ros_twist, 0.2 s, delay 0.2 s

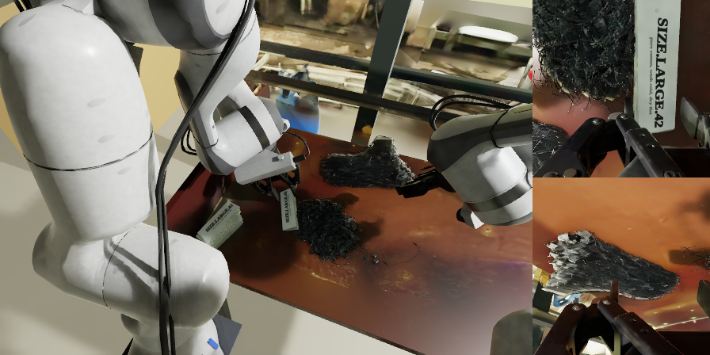R 484 -111 127, 34 45 -83, -79 61 0, 73. L 417 178 32, 2 -42 -91, -35 85 -40, 48. Camera -119 12 731, 61 25 -75, 37 -93 -1

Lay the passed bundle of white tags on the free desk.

right_twist: {linear: {x: 0.000, y: 0.000, z: 0.000}, angular: {x: 0.00, y: 0.00, z: 0.00}}
right_gripper: {position: 0.072}
left_twist: {linear: {x: -0.001, y: -0.004, z: -0.002}, angular: {x: 0.00, y: 0.00, z: 0.00}}
left_gripper: {position: 0.048}
